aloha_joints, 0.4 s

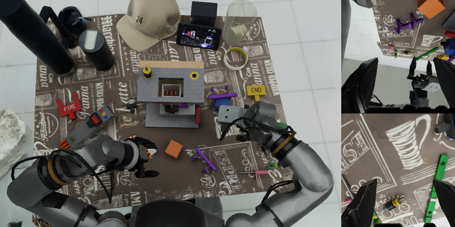R joints -80 -72 76 -7 26 50 68, 279 -196 89, 0 5 -100, 97 -24 -1, 65. L joints -106 81 -58 -32 75 -75 30, 169 54 209, -2 -57 -82, 98 14 -13, 61. Camera 103 1 873, 27 2 -96, 1 -100 -2
[-1.850, 1.416, -1.014, -0.564, 1.302, -1.301, 0.516, 0.75, -1.389, -1.260, 1.322, -0.127, 0.461, 0.875, 1.180, 0.79]

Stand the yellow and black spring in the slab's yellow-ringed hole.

[-1.850, 1.416, -1.014, -0.564, 1.302, -1.301, 0.516, 0.74, -1.411, -1.016, 1.534, 0.383, 0.397, 1.350, 1.330, 0.79]
